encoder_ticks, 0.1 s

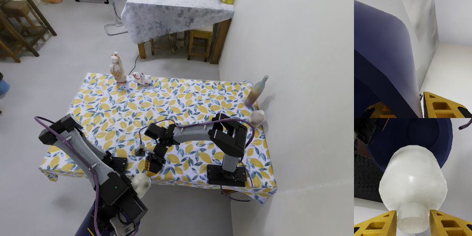R joints 74 103 59 -23 -69 -11, -53 70 129, -86 39 -34, 49 42 -77, 28. L joints -129 82 57 -60 59 -7, -265 208 175, -70 51 -50, -42 28 86, 11. Camera -191 -48 842, 51 2 -86, 7 -100 2
2893,3221,2724,1788,1266,1928,28,581,2985,2699,1369,2724,1965,11

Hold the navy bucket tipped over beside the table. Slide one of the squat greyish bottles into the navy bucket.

2913,3225,2751,1849,1184,1950,0,590,2957,2699,1345,2799,1970,0
